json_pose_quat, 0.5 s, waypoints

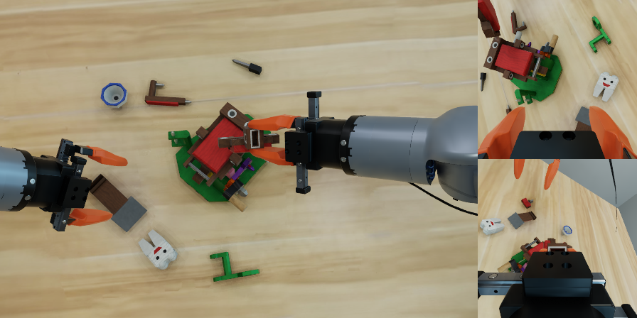R 320 -35 255, 33 77 -54, 86 -2 50, 26. L 278 158 220, 8 -54 -84, -87 37 -33, 65. Camera 138 1 756, 30 -2 -95, -8 -100 0
{"right": {"position": [0.320, -0.035, 0.255], "rotation": [0.123, -0.545, -0.689, -0.461], "gripper": 0.026}, "left": {"position": [0.278, 0.158, 0.220], "rotation": [0.107, 0.493, -0.822, 0.264], "gripper": 0.065}}

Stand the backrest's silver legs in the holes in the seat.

{"right": {"position": [0.379, -0.037, 0.249], "rotation": [0.155, -0.747, -0.513, -0.394], "gripper": 0.011}, "left": {"gripper": 0.066}}
